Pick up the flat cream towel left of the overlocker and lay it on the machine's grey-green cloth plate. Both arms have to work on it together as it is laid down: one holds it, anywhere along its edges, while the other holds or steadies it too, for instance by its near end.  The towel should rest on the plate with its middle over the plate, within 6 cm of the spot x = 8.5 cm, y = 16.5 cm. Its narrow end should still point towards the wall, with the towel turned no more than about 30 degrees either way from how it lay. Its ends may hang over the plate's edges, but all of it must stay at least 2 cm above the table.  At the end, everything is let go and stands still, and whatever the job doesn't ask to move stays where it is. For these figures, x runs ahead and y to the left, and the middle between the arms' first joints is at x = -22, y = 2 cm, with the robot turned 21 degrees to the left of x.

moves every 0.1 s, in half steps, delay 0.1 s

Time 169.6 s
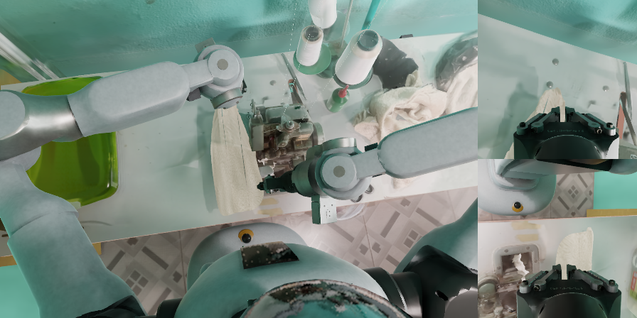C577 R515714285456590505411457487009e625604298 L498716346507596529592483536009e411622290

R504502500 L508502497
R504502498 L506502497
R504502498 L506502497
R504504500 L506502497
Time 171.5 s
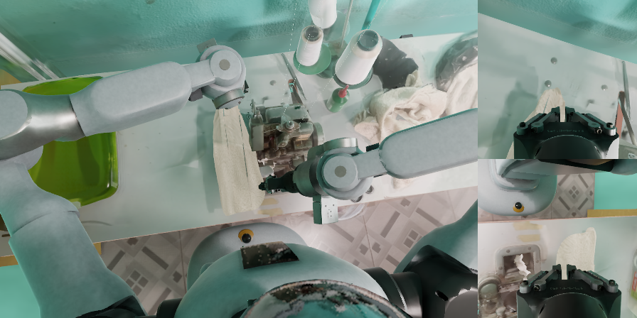C577 R516714285456590505411457487009e626604298 L499716346507596529592483536009e412623290

R500500500500500500520 L500500500500500500520
R500500500500500500516 L500500500500500500516
R498500500500500500505 L498498504502500500505
L498498504
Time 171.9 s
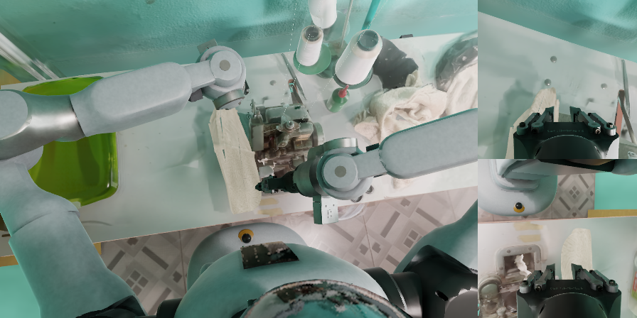C577 R516714284456590505411457487027e626604298 L500716345507596528592482535027e412623290

L498500504
L496500504
R500496502 L496496502
R502492500 L496492500
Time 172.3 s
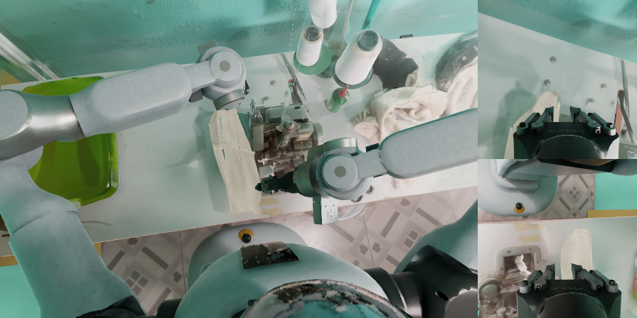C577 R516714284456590505410457487027e626604298 L499716345507595529592482535027e412622290

R510478499 L499478494
R514468497 L499466490
R520454500 L499450488
R524446500 L497442484
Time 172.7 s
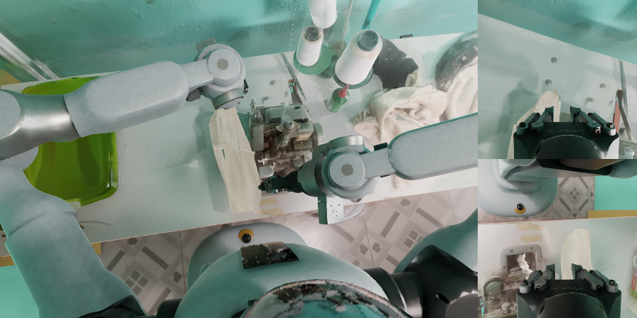C577 R519710284457590504410458487027e630601293 L499711344507596529592482536027e410621289

R522446502 L497444484
R520450500 L499450486e487500491
R512466501 L499466490
R506480505 L501480494
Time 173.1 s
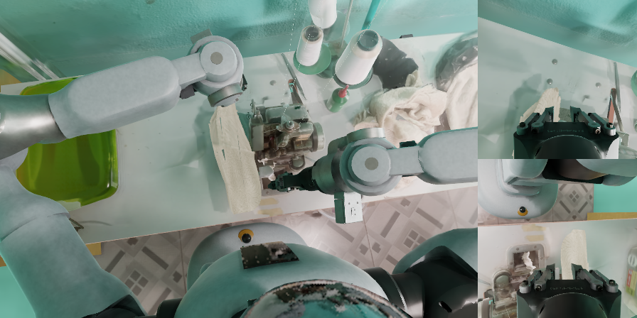C577 R523700284457590503410458487027e638598283 L498701341507595529592482536027e408618288

R502490498 L500494496
R500494498 L502498496
hold
hold
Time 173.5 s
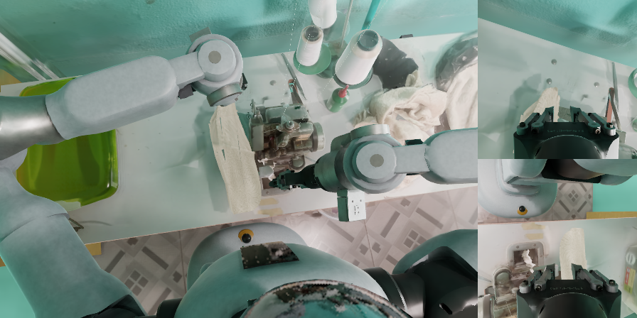C577 R523699284457590503410457487027e639598281 L498700341507595529592482535027e408618287

hold
hold
hold
hold
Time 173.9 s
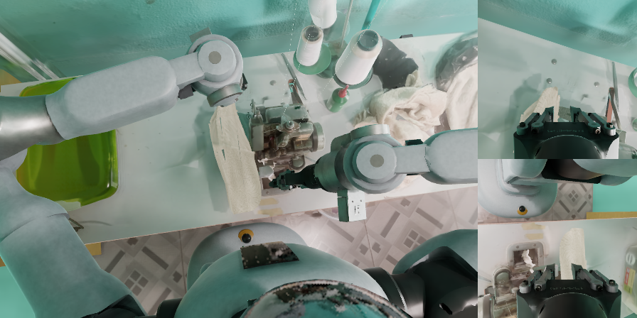C577 R523699284457590503410457487027e639598281 L498700341507595529592482535027e408618287

hold
hold
hold
hold
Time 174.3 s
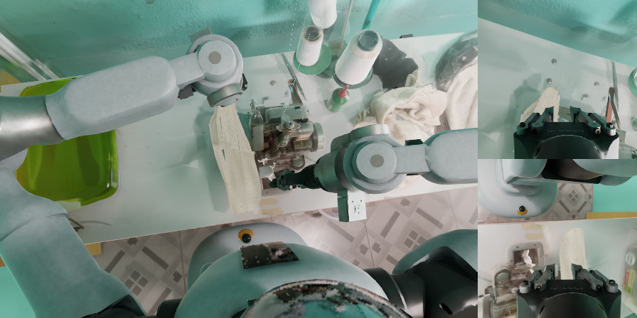C577 R523698284457590503410457487027e639598281 L498699341507595529592482535027e408618287

hold
hold
hold
hold
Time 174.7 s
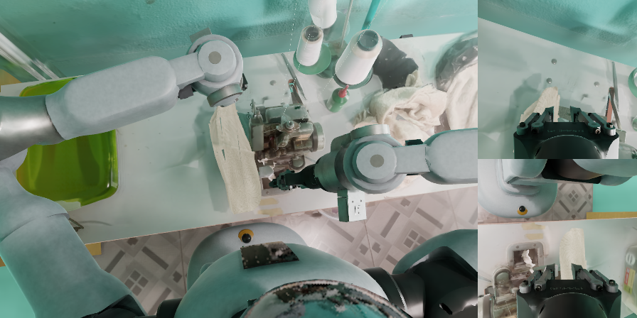C577 R523698284457590503410457487027e639598281 L498699341507595529592482535027e408618287

done
